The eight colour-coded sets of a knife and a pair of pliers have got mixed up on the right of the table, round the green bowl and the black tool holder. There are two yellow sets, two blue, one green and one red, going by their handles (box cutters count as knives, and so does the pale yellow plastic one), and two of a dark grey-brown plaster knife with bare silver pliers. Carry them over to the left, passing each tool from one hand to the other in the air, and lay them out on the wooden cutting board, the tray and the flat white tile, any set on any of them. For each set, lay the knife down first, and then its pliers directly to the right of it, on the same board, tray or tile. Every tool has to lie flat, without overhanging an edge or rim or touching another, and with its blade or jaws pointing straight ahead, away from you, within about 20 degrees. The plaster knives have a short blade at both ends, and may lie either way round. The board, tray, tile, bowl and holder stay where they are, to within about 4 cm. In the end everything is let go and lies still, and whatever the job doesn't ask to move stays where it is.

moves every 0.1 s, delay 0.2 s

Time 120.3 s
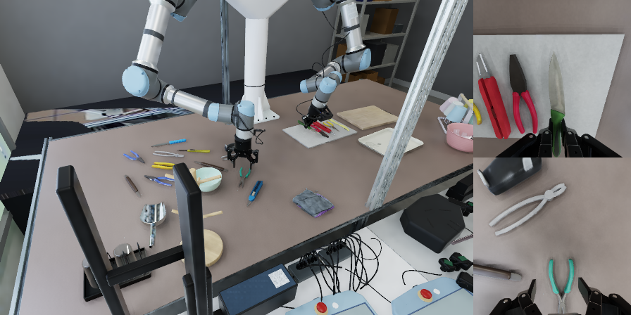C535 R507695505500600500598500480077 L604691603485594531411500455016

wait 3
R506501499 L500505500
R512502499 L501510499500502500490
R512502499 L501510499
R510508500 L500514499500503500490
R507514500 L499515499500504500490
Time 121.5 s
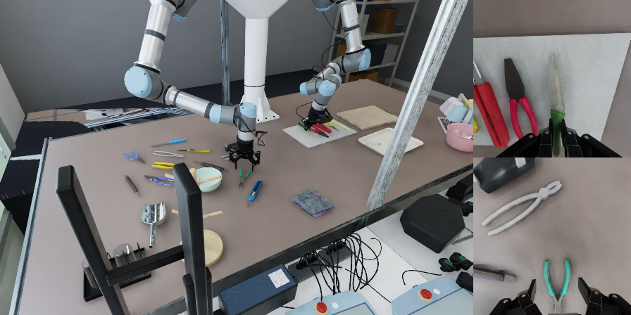C535 R509698504500600500598500479077 L604695602486594531410500457016

R501508501500500500460 L498506500500501500514
R501505501500500500460 L498504500500501500510
R501504502500500500460 L498502500500501500510
R501503502 L498501500500500500510
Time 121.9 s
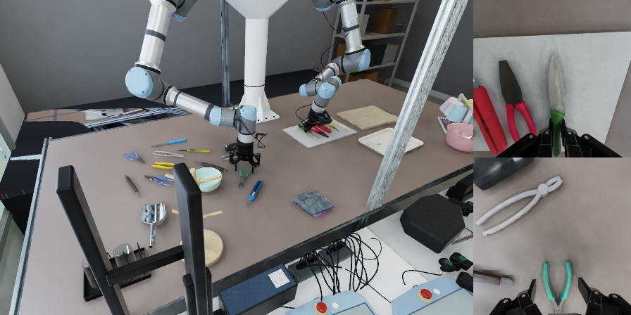C535 R509700504500600500598500479076 L604698602486594531409501458016

R501502502500500500460 L499501500500500500508
R501502501500500500460
R501499501500500500462 L499497500
R501496501500500500462 L499494500
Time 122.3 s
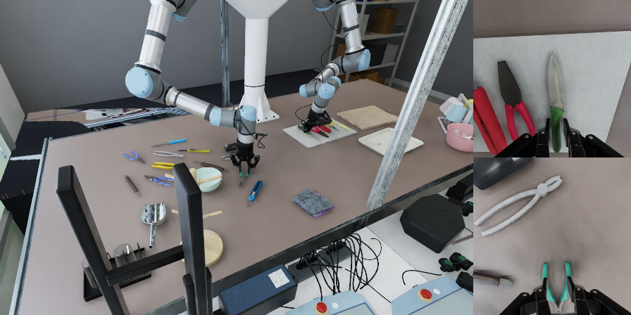C535 R509700504500600500598500479039 L604698602486594531409501458026

R501485501500500500462 L499483500
R501474501 L498473500
R502460506 L495459497500500501524
R505449511 L492448496500500501524
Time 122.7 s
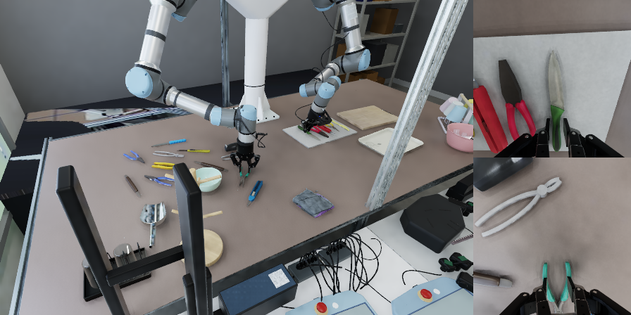C535 R509699504500600500598500479039 L604697602486594532409501458026

R504458510 L492457496500500501524
R503470508 L493467496499500500524
R502483505 L495480498499500500512
R501491503 L497489498
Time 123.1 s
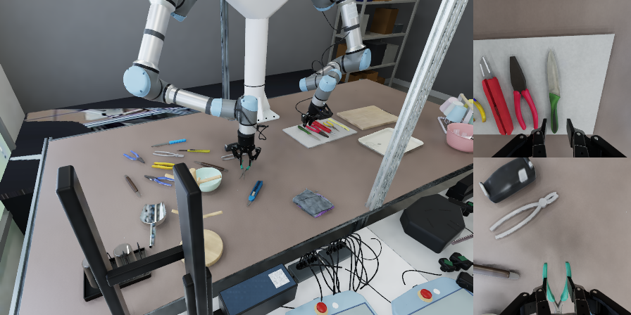C535 R510689506500600500598500479039 L603687602486594532409500458044

R501496501 L498494499
L499497499
L499498499
L499498499
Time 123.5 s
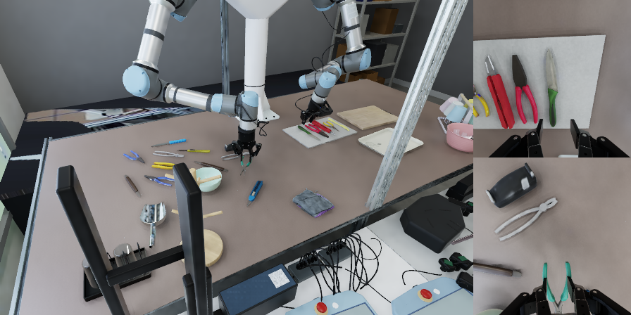C535 R511686507500600500598500479039 L602684602486594531409500458050

L499498499
L499498499
hold
hold
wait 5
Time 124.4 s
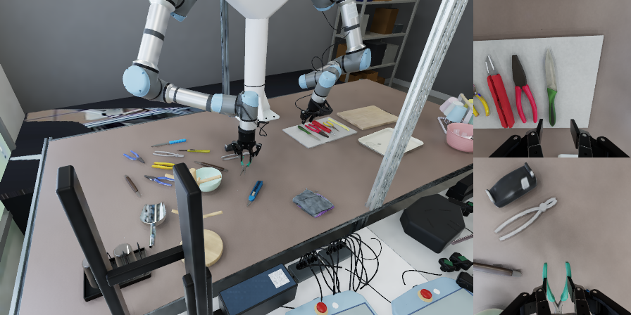C535 R511686507500600500598500479039 L602683601486594531409500458050

hold
R506499507500497501490
R522497526500489501490
R545494556499477502490
R570488592499463502490
R561489582499467502490
R572481610500458502490
R553485585500468502490
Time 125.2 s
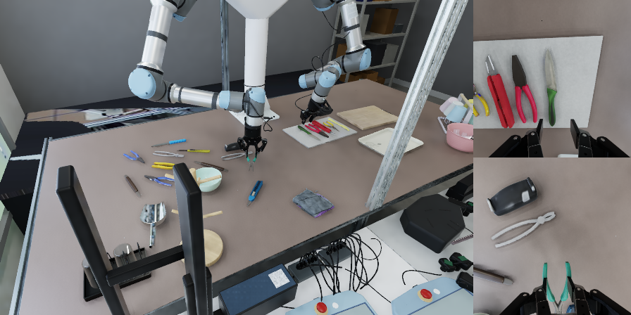C535 R520685518499600500600501495039 L602683601486594531409500458050

R561476613500458501490
R545480589500467501490
R551470617501458500490
R538475591501467500490
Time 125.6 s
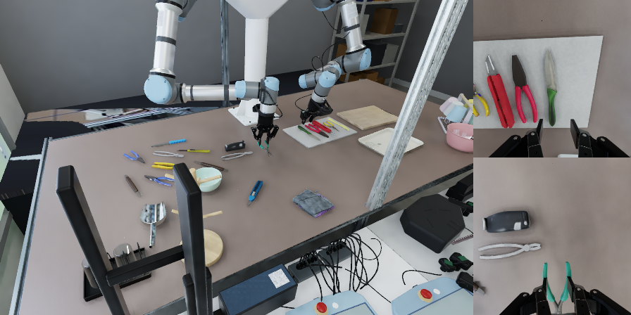C535 R535681541498600499597502526039 L602683601486594531409500458050

R540465615501459500490
R538457628501454499490
R528463605501462499490
R524459608501461499490
